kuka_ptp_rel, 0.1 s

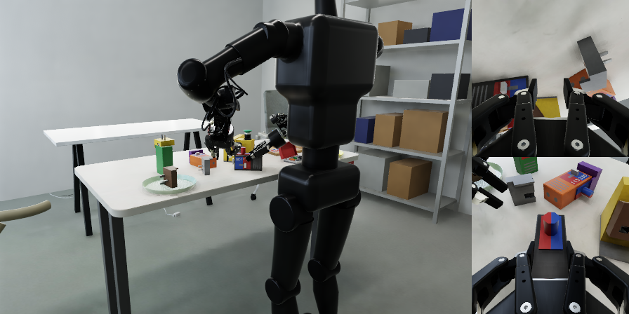R joints 47 -8 -11 88 -114 -3 -35, 309 64 54, 52 64 -56, 78 -63 0, 45. L joints -10 47 -35 -116 -53 30 -18, 300 199 74, 52 -32 -79, 67 73 14, 37. Camera -728 878 369, 79 -57 -23, -59 -81 0

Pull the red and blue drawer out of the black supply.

R: GRIP(0.0)
L: PTP_REL {A1 -20.11, A2 -2.03, A3 15.38, A4 2.08, A5 -14.36, A6 0.88, A7 -4.33}
L: GRIP(37.5)
